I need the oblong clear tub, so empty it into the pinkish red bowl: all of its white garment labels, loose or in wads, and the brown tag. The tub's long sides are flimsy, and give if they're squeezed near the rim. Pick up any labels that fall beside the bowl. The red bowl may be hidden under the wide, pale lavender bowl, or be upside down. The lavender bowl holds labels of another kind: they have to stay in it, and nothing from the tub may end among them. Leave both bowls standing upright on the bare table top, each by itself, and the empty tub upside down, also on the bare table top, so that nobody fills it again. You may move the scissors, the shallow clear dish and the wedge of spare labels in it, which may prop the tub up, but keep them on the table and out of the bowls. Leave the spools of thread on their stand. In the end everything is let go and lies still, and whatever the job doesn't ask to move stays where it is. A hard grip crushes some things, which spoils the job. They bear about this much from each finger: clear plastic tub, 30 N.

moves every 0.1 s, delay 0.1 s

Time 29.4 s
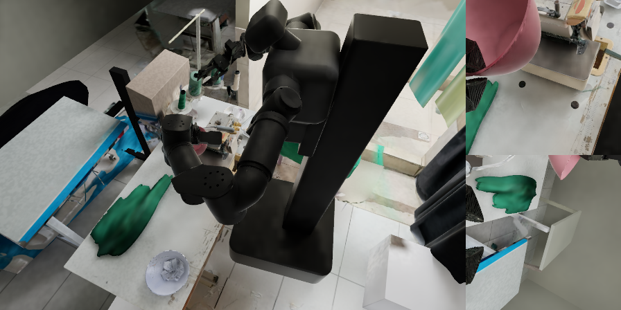C553 R462702512430526433429462559029e588661555 L458711413493594534497534406004e498627318

hold
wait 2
R500503500498502499500e503502497
R502513503492510497500e512509489
R507528509483520492500e525516477
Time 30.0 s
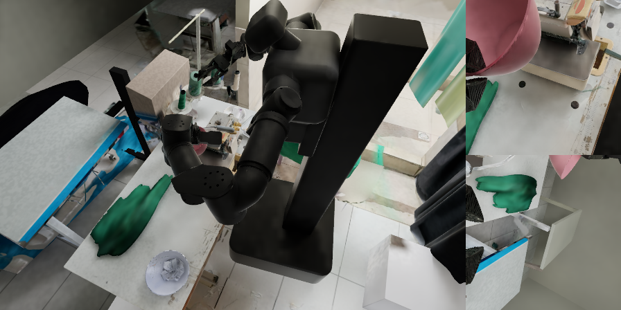C553 R462703513428525435431463562029e590661553 L458711413493594534497534406004e498627318

R518548515477529487500e537519465
R533566524475537483500e547516454
R555584529474542478500e554509443
R581596530476545473500e558499436
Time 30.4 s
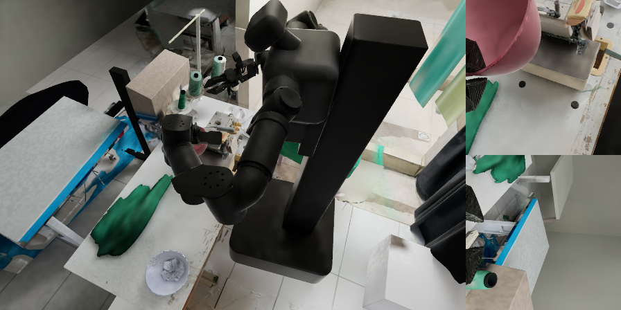C553 R470723522409524466465498593029e604667539 L458711413493594534497534406004e498627318

R607599525479546469500e556486432
R627592515482544468500e551475432
R635577504486540468500e541469436
R628557495489533471500e531467444
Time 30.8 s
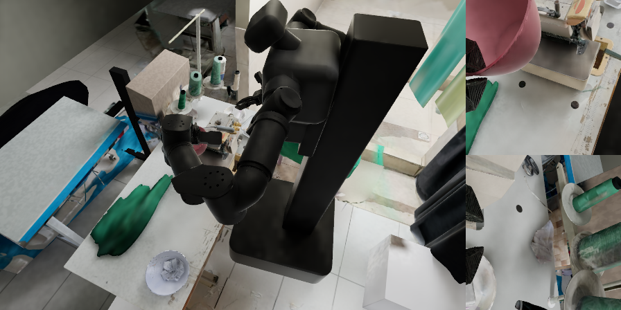C553 R513761532421559513534525591029e624662514 L458711413493594534497534406004e498627318

R603535490493524478500e521472457
R566519492496515486500e511481474
R527507495498506495500e504492489
R505501499
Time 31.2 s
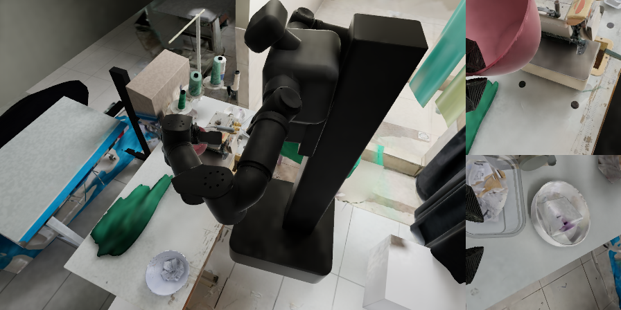C553 R548774530446580527565519574029e632653499 L458711413493594534497534406004e498627318

hold
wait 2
R497504502500500500495 L500499500501499500497
R493509503500499500495 L500499499501499501497
R489511504e493511516 L500499499501499502497
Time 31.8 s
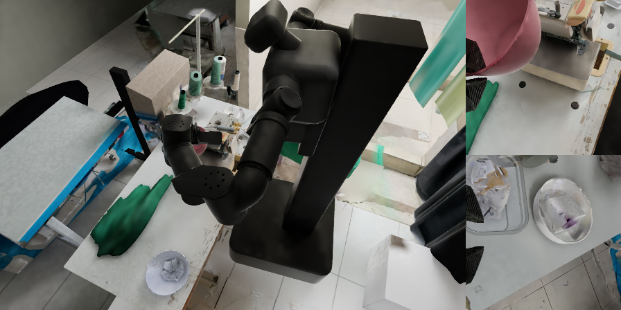C553 R548776530446580528565519573027e632653499 L458711413493594534497534406004e498627318

R488511504500498500500e493511519 L499499499502498502497
R488511503500497500500 L499499499502498502497
R488511503500498500500 L500499499501498502497
R491508502
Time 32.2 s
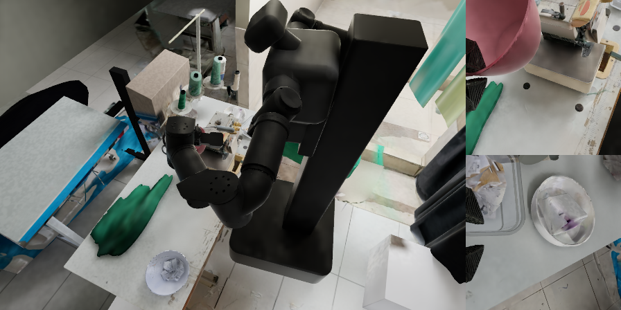C553 R545780531446580527564518575025e629658504 L457711412489593536498536407004e501629316

R491507503 L501500498502498502497
R492509502e493509509 L499499497503498503497
R491509502e493509510 L501499498502498502497
R492509503 L501499498502498502497
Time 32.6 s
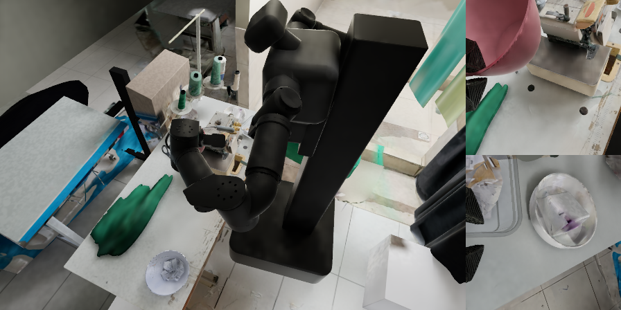C553 R542784532446580526564518575025e627661505 L457710412485591538499538408004e505631315

R494506502
R496502501500499501492 L501500498503497502497
R498500500500499500492 L500499498504496505497
R501497500500500500485 L501500498502497503497
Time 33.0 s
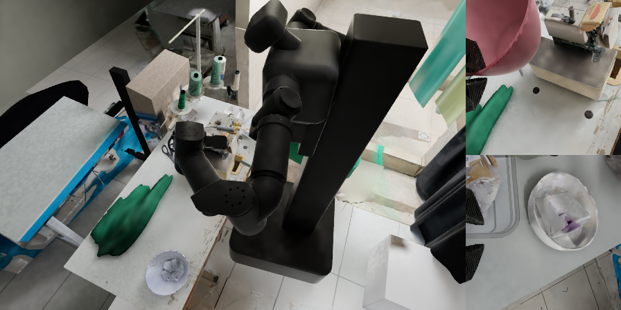C553 R540785533446580526563518575021e626663507 L456710411480589540500541409004e509633313

R502495500500500500487 L503500500
R504495500500500500489
R504495501500500500492
R502497501
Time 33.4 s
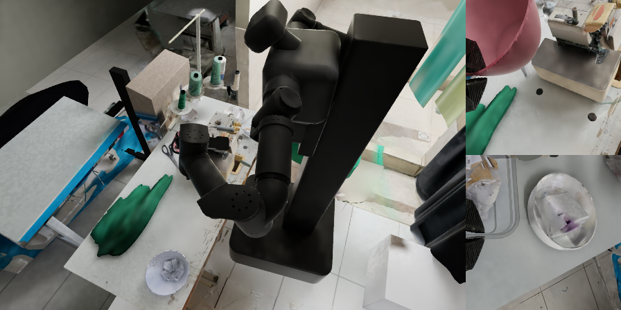C553 R541784533446580526563518575003e626662507 L456710411478589541501542409004e512634313

R502497501
R502496500
R502495500
R502496501
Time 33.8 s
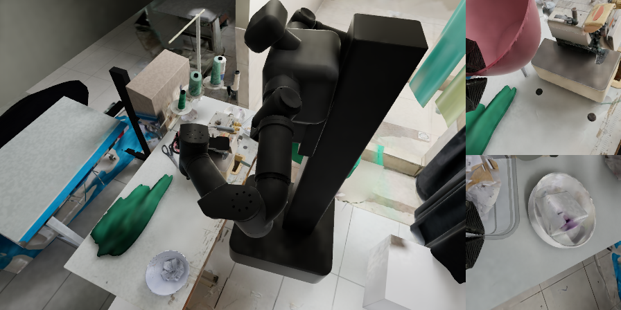C553 R542783533446580526563518575002e627660507 L457710411478589541501542409004e512634313

R502496501
R502496501
R502495500
R502495501
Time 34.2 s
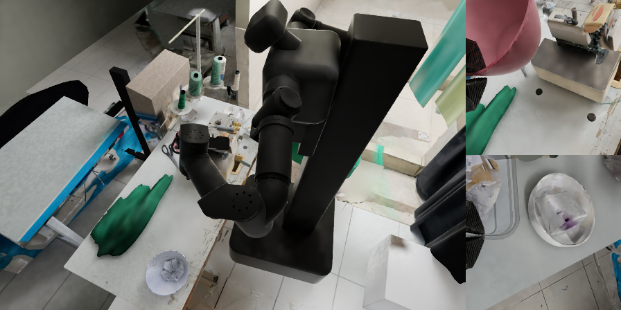C553 R543781533446580526563518575002e628659507 L457710411478589541501542409004e513634313

R502496501
R502496501
R502496500
R502497500
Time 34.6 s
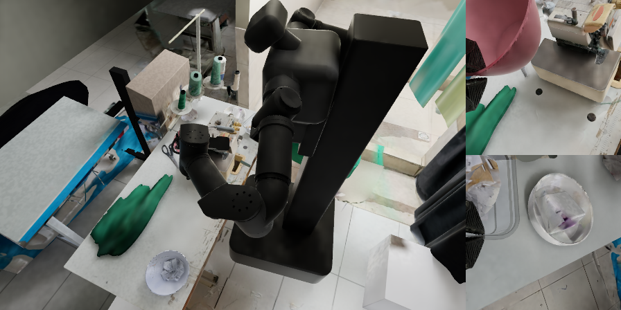C553 R544780533446580526563518575002e629657507 L457710411478589541501542409004e513634313

R500498500
hold
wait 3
R489482514500503500499
R478465526501506500499
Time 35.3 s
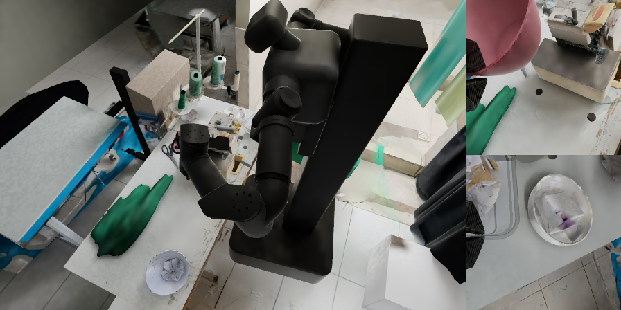C553 R544778534446580526564518575002e629656508 L457710411478589541501542409004e513634313

R468455530503506501499
R468456525502506501499
R464456520502506501499
R461456516503506501499
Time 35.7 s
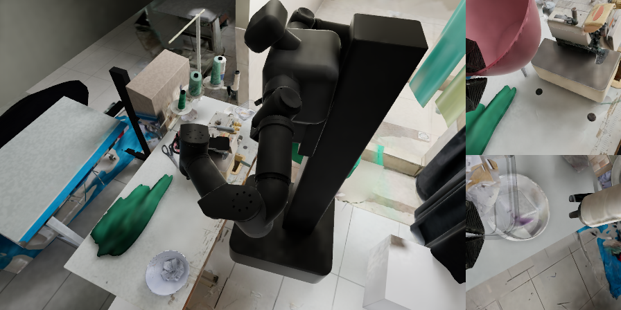C553 R533762545450580534572516568002e629653513 L457710411478589541501542409004e513634313

R456456508503505501499
R453456503502505501499
R449456498502505503499
R448457495503505503499
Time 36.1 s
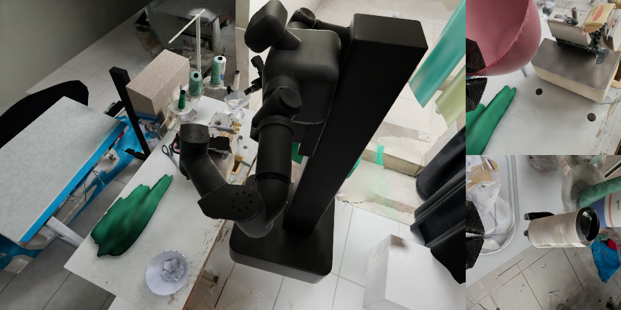C553 R518745548455579541578513561002e625658518 L457710411478589541501542409004e513634313

R448459490502505502499
R445458488501504503499
R462473493501501504499
R481488498501499504499
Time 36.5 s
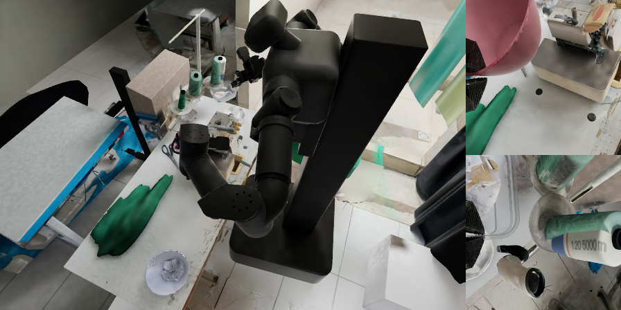C553 R501731545458578546583512555002e614672522 L457710411478589541501542409004e513634313

R497499500
hold
hold
R497500498e497503500
R490500494499498501499e494506499
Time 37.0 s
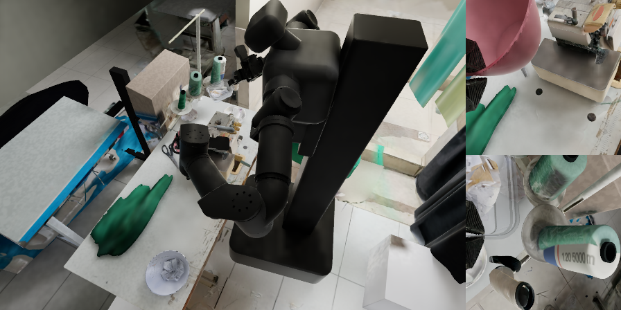C553 R498729545456577547582513555002e611674523 L457710411478589541501542409004e513634313

R480501489498496503499e489511499
R469501484497493505499e483516499
R460500477497490506499e477520499
R451497471497489507499e470523499
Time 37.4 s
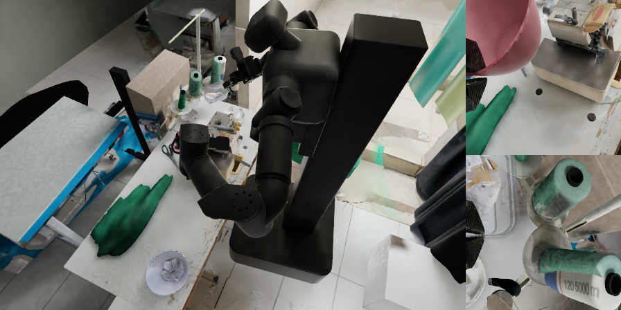C553 R489730539449576540577518561002e606678522 L457710411478589541501542409004e513634313

R444493464497486508499e463525500
R437488457496484509499e457525500
R433483451497482510499e450524501
R429476444497479511499e444521501
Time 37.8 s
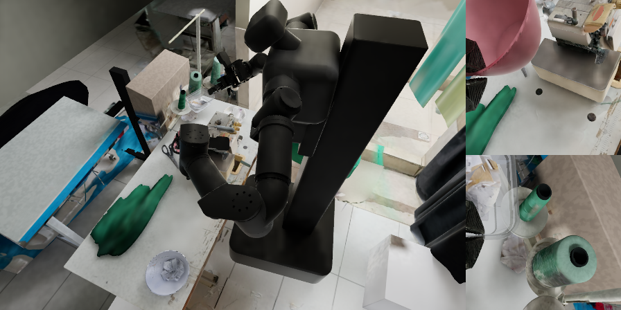C553 R467728523435572524559529575002e591687522 L457710411478589541501542409004e513634313

R430470438498477510499e439518501
R432463434500476511499e434513501
R437458429502474511499e432506502
R445456427503473511499e430500502
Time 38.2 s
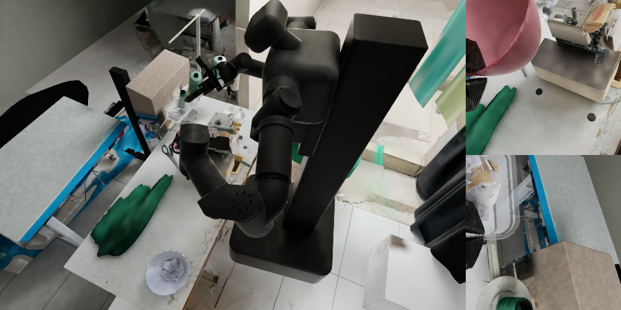C553 R441718496422563497526536590002e568694523 L457710411478589541501542409004e513634313

R451453428505473510499e430493502
R461454430508473509499e429486501
R468454433509473509499e432479501
R476459440511475508499e436474500
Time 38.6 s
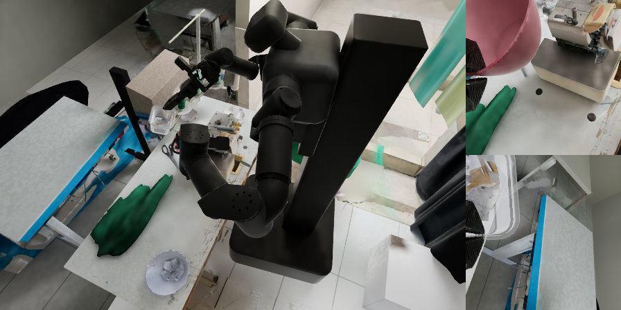C553 R424702467422555470484529594002e541690523 L457710411478589541501542409004e513634313

R483464449513477507499e440469499
R488468456514478506499e445465498
R492472465515481504499e450463497
R494476473515484504499e456462497
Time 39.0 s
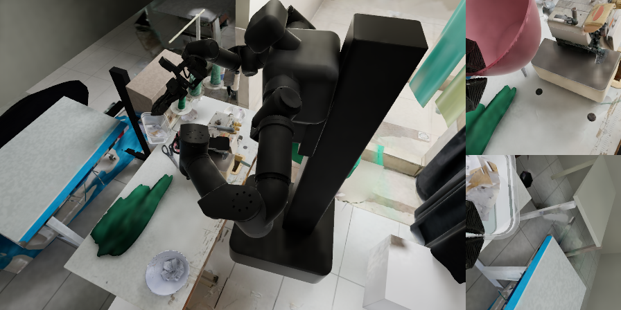C553 R419691447431557455452510587002e519679523 L457710411478589541501542409004e513634313

R496480480515486504499e464463497
R497485488514488503499e470466497
R497486492512491502499e476470496
R497489497510494501499e481475496
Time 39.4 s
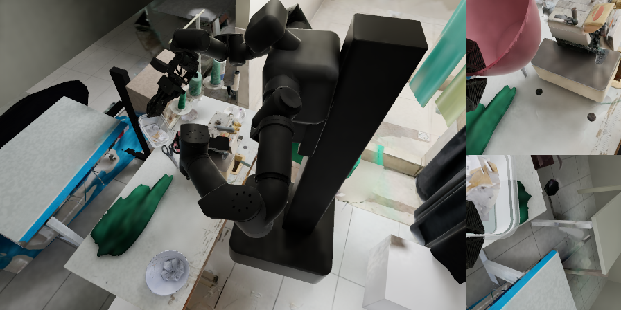C553 R418685439438564455436492576002e505666522 L457710411478589541501542409004e513634313

R498492497507495501499e487481497
R498495499504497501499e493488499
R499498500e497495499
hold
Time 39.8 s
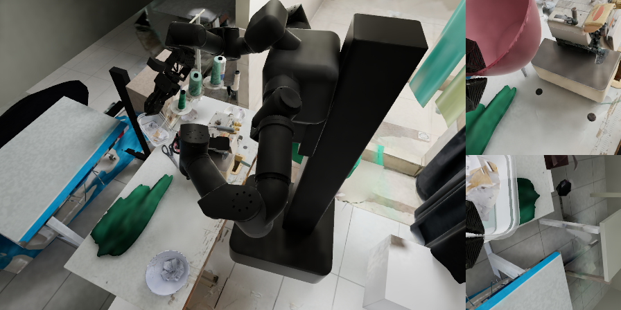C553 R418683438440567457432485572002e500659521 L457710411478589541501542409004e513634313

hold
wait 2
R498496496505494503499
R495493493509487506499
R494489492510485508499e490456519
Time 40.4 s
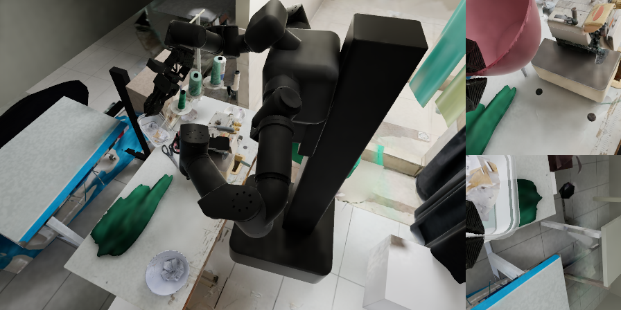C553 R418682437441568455427481566002e499655522 L457710411478589541501542409004e513634313

R494490494511486509499e492456516
R494491495511486509499
R497492492511485508499
R500493491511485508499
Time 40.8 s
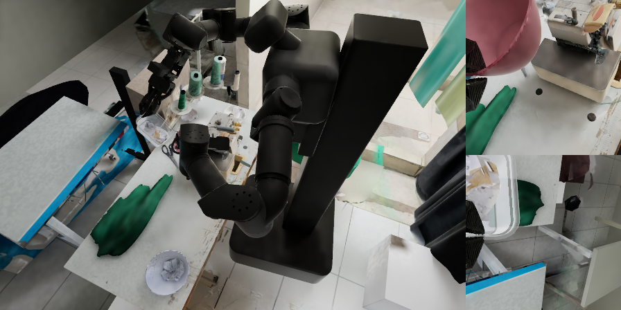C553 R416679432444568452418465545002e496640527 L457710411478589541501542409004e513634313

R501493490510485508499
R502495489510486508499
R503496489510486508499
R503497492506491504499
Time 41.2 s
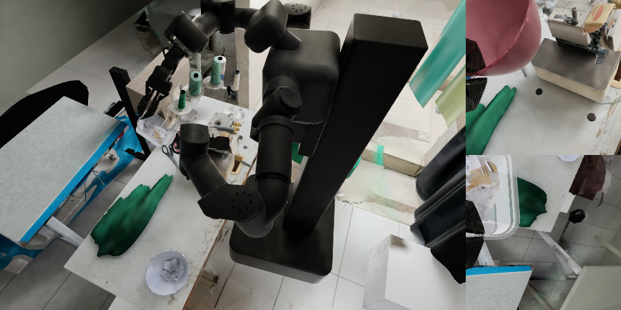C553 R417677428447569450416451521002e494630528 L457710411478589541501542409004e513634313

R505495495503494506499
R508493493503493510499
R510496494503494509499
R510495496502495510499
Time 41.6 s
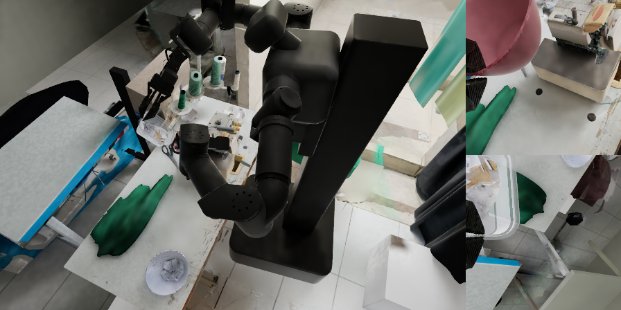C553 R418675425446566448419442510002e495627528 L457710411478589541501542409004e513634313

R512494496501495511499
R514496496501494511499
R514496496501494511499
R515497498500495511499
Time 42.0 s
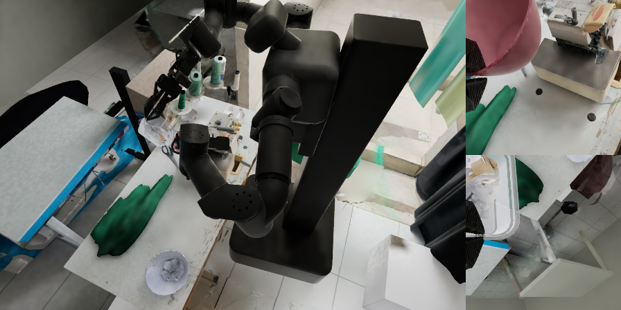C553 R423672422439557445431428502002e497627532 L457710411478589541501542409004e513634313

R515496497500495511499
R510500499500497506499
R510500499500497506499
R512496499500495510499
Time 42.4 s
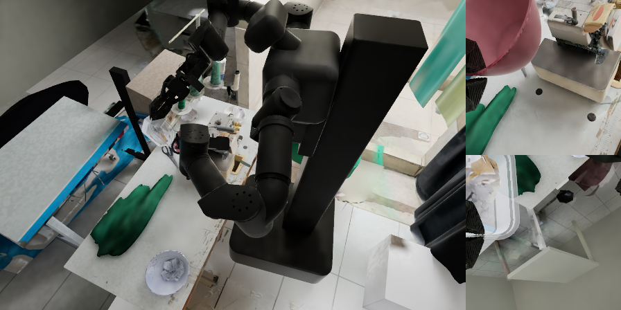C553 R428670421435549441441419498002e499627536 L457710411478589541501542409004e513634313

R516498498500494510499
R509499500500497506499
R510499500499497506499
R512496499499496510499
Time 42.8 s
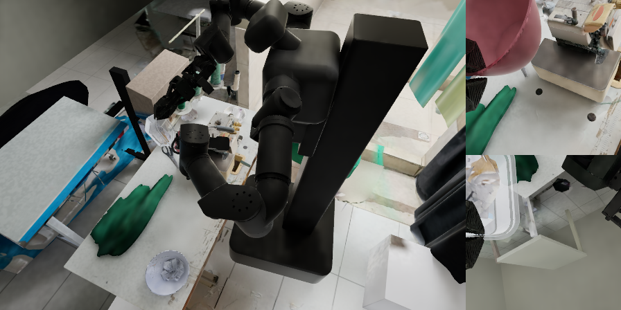C553 R432669421433540437452412495002e501628539 L457710411478589541501542409004e513634313

R515500500499495511499
R516500501499497511499
R515502504499500510499
R516502502499500510499
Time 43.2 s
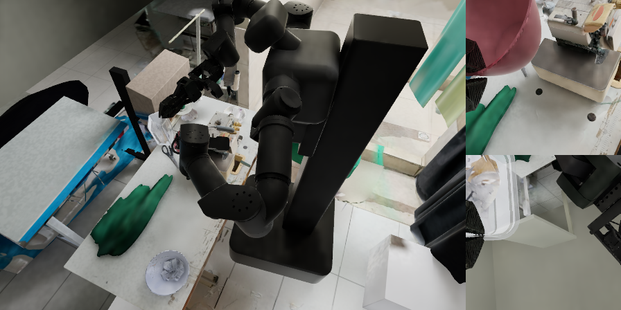C553 R437667421430527434468405495002e503629542 L457710411478589541501542409004e513634313

R516503502499499510499
R517503501499499510499
R512504502499500507499
R514504500499500507499
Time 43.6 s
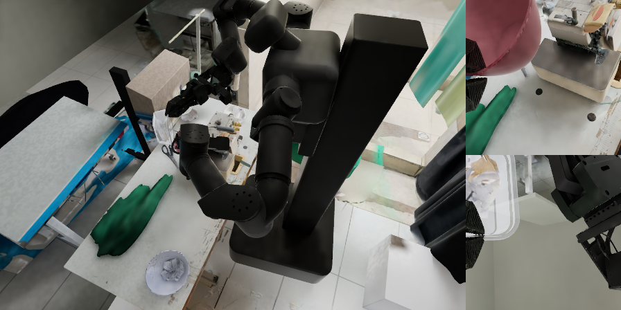C553 R442666422427514433484401497002e504631542 L457710411478589541501542409004e513634313

R515501501499500510499
R514505499499499507499
R513505500499499507499
R514503502499500510499
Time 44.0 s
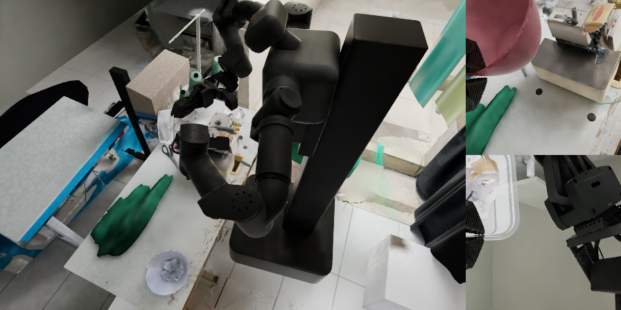C553 R447665422426503433498400498002e503634540 L457710411478589541501542409004e513634313

R513506501500500507499
R513507501500499507499
R513503502499499509499
R512508502499500507499
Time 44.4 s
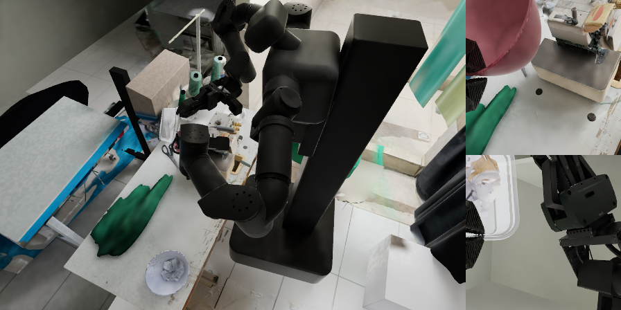C553 R451665423426491433512401500002e502637538 L457710411478589541501542409004e513634313

R511507501499500507499
R510507501499500507499
R510506501499500506499
R509506501500500505499
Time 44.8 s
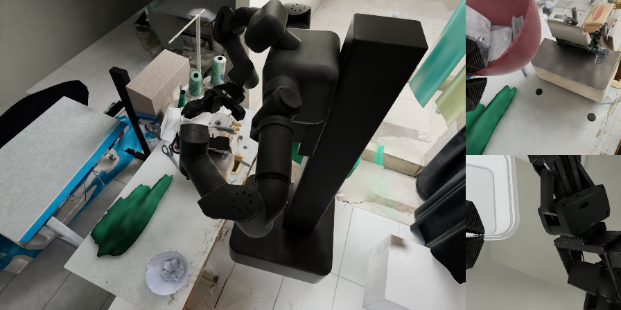C553 R455667424428482433523403501002e501642536 L457710411478589541501542409004e513634313

R508506501500500505499
R507505501499500505499
R506505501499499504499
R505505501500500503499
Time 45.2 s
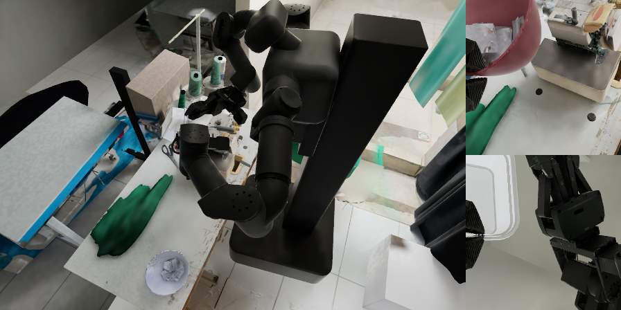C553 R458668425430475433531405502002e501645534 L457710411478589541501542409004e513634313

R505504501500500503499
R506503500499500503499
R504504501500500502499
R504504500500500502499
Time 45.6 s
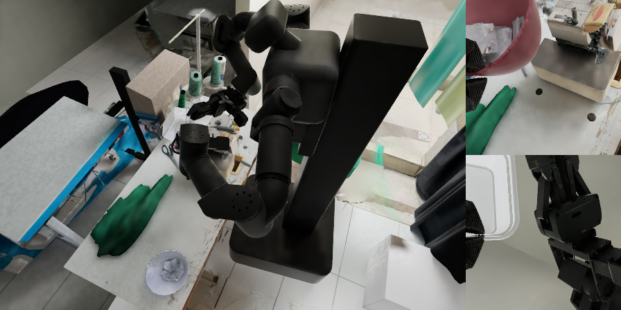C553 R460669425431471434536407503002e501647533 L457710411478589541501542409004e513634313

R504503500500500503499
R505504500500500503499e505511501
R505504501499500503499e506511502
R503507503499500502499
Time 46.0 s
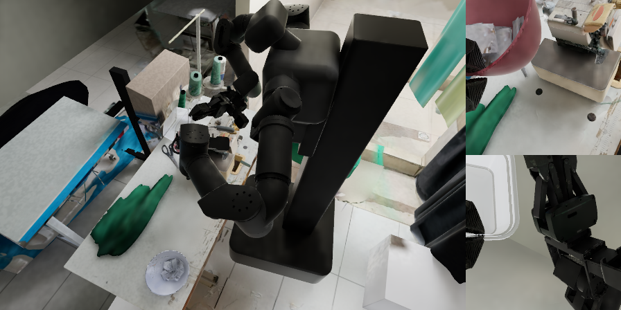C553 R462669425433467433541409503002e502650532 L457710411478589541501542409004e513634313

R503505502500500503499
R504503501500500503499
R505504500500500503499
R503503500e506509502
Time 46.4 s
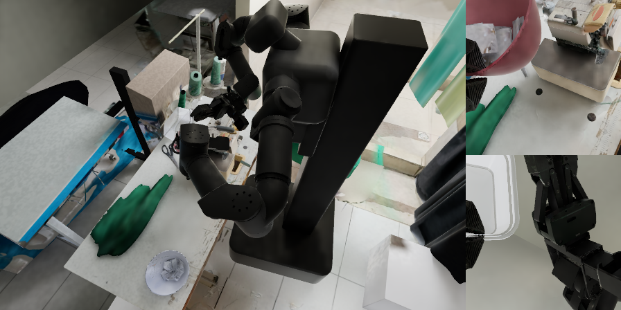C553 R463670426434464434545411504002e503652532 L457710411478589541501542409004e513634313

R502502500e506507504
R500503502
hold
hold
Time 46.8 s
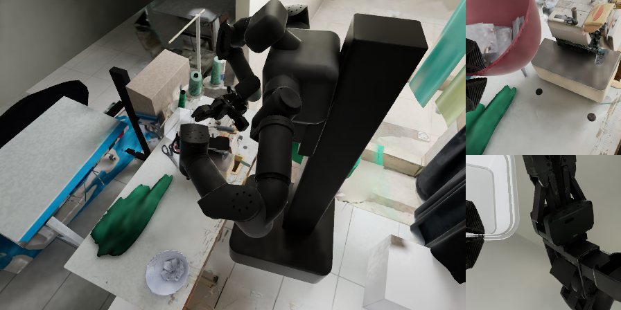C553 R463671426435463434546411503002e504654532 L457710411478589541501542409004e513634313

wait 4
L497502497500499500497e502501500
L490507491500497501497e505504499
L482515482499495503497e510508499
L477523474498493505497e514512499
L475531468498491506497e517516499
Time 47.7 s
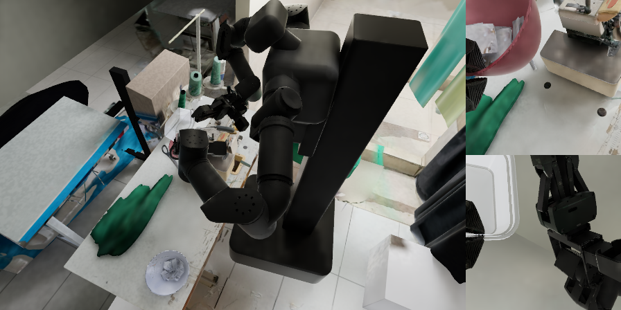C553 R463671426435464434546411504002e504654533 L451714406473588539504541409004e515637312

L476538463498490506497e519521500
L480546461497491505497e519525502
L486552463496493504497e518529505
L494557470496495504497e517533508
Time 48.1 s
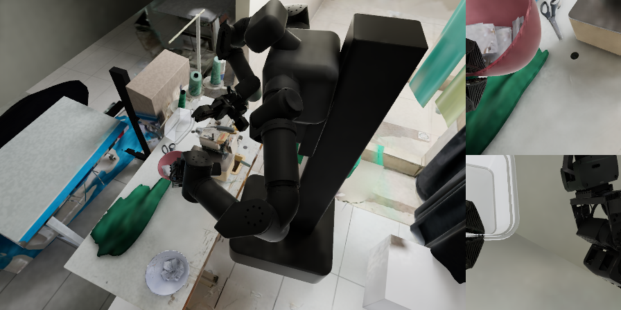C553 R463671426435464434546411504002e504654533 L441731390460586530511538408004e523646313

L502561480496498503497e516535511
L511564490497500502497e513536514
L516562502497503502497e510535516
L521560513497506501497e507534518
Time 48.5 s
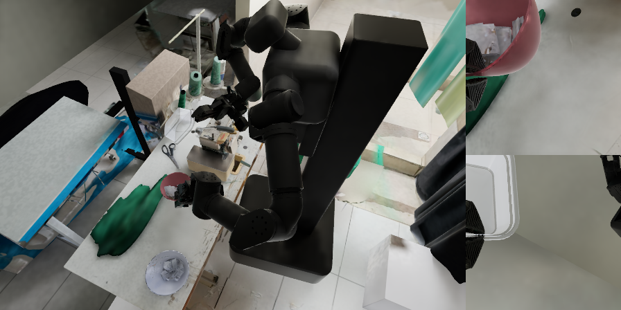C553 R463671426435464434546411504002e504654533 L442756382454586524510532406004e529659317

L523554524498509501497e504532520
L523547529498510501497e502529519
L523539531499510501497e500524518
L519530530499509501497e499519516
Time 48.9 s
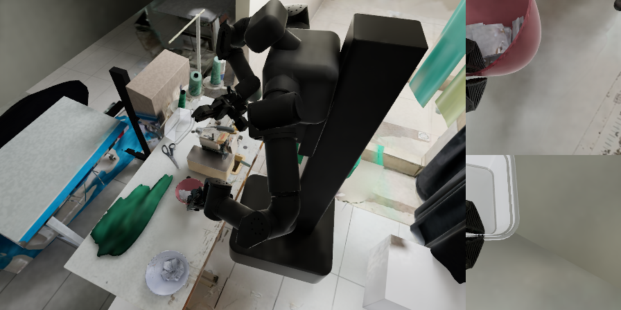C553 R463671426435464434546411504002e504654533 L451777391456586527497528404004e531672325

L515521523499507500497e499514512
L508511515500504500497e499508507
L502505506e499503503
L500501502
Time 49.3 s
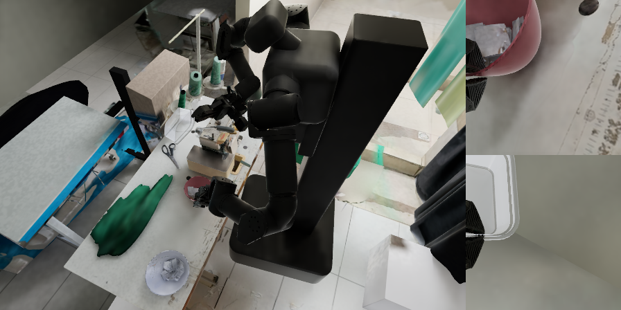C553 R463671426435464434546411504002e504654533 L457784399458586530489527404004e531677329

hold
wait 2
R500498500499500500499e502501502
R500492499497499501499e505503505
R499485498494497502499e509505509
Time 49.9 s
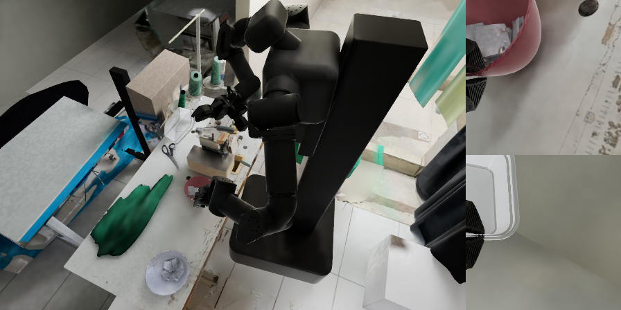C553 R464669425435462434546412505002e505655533 L457784399457586530489528405004e531677329

R499479499493496503499e514507513
R500474502493496505499e518509517
R501474504494495507499e523510519
R503477506496494509499e526510521
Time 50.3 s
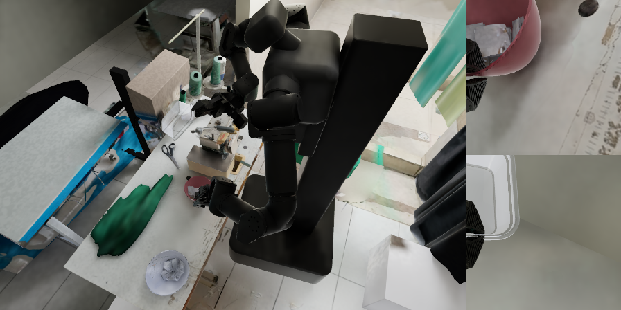C553 R465659424444451433551416518002e511657539 L457784399457586530489528405004e531677329

R505483509500494510499e529508522
R506492510506495511499e532507523
R507504510510496512499e533505522
R506518512514497511499e533503521
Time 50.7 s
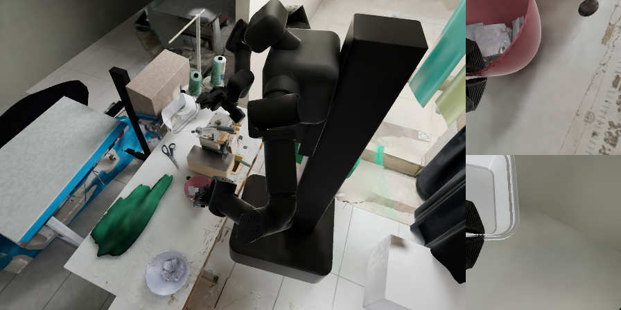C553 R470653425461446425563425522002e522660547 L457784399457586530489528405004e531677329

R505532513519498509499e533500520
R502541516521499508499e532498519
R500547519522500506499e529496516
R498549521521501504499e526495513
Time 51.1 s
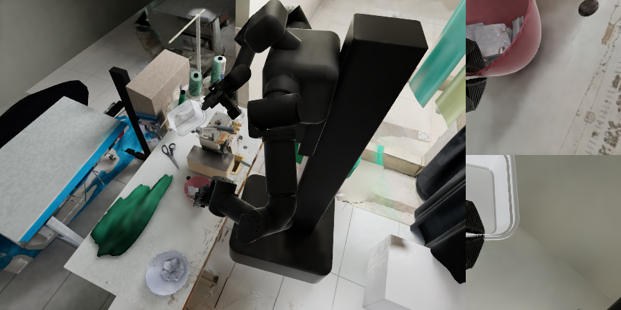C553 R473667429472464411572431505002e535660555 L457784399457586530489528405004e531677329

R498544522518501503499e521495510
R497535519514501501499e515496507
R497521512508501500499e509497504
R498507505e504499501
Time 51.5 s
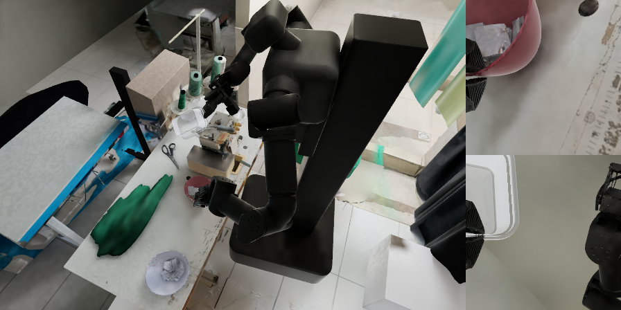C553 R473683437473486405575434489002e542658559 L457784399457586530489528405004e531677329

hold
hold
hold
hold
L500500500500500500521
